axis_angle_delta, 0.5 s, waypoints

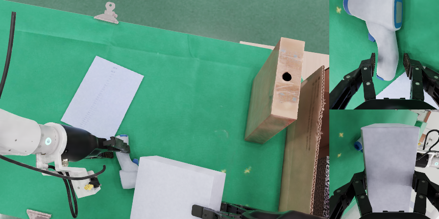R 316 -138 188, 7 89 -46, -29 46 84, 64. L 415 82 30, 16 -42 -89, -34 83 -45, 47. Camera 283 -66 895, 29 6 -95, 21 -98 0

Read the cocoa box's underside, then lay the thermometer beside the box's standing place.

right position: 0.0 0.3 0.3; rotation: 0.98 -0.01 0.22 0.7; gripper: 2.2
left position: 0.1 -0.7 -0.9; rotation: -0.79 0.10 -0.61 0.3; gripper: 0.0
